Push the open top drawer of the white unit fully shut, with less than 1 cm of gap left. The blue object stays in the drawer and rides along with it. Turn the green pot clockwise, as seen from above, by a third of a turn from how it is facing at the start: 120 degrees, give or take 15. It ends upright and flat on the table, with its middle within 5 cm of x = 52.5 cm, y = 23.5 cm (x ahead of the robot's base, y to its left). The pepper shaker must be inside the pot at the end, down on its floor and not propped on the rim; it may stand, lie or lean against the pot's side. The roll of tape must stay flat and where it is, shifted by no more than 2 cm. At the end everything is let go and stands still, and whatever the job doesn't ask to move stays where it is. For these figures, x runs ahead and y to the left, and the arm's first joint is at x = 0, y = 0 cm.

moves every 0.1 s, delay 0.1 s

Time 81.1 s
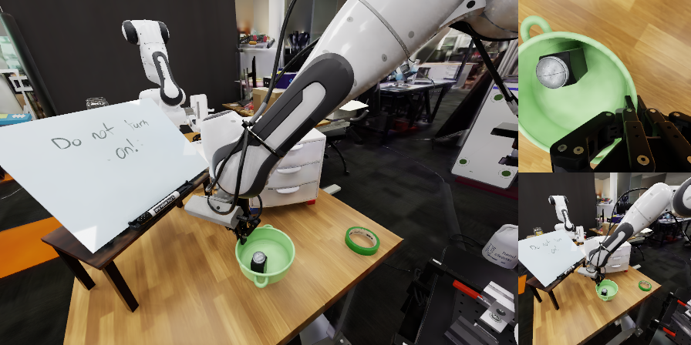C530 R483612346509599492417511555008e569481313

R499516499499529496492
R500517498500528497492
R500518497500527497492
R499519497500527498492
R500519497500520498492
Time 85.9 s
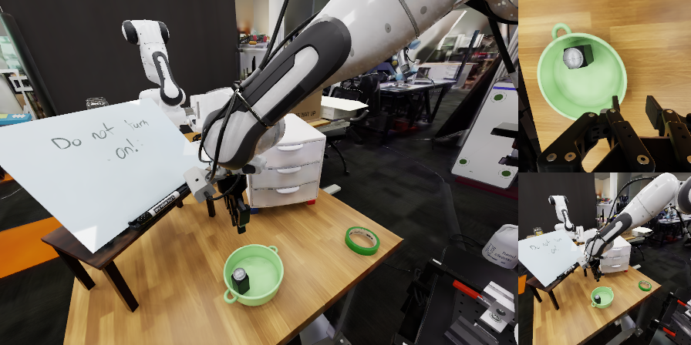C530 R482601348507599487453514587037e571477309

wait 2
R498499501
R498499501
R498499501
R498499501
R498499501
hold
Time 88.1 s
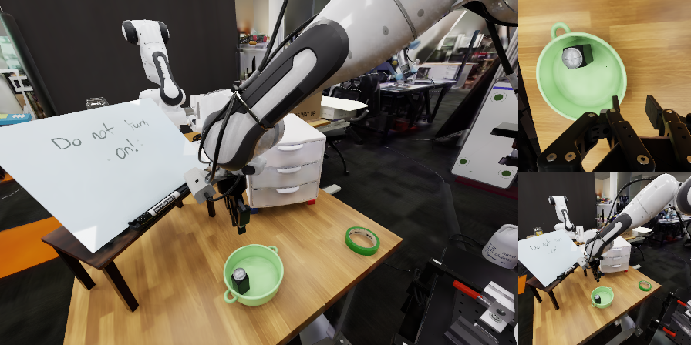C530 R481602348507599487453514587037e570478309

done
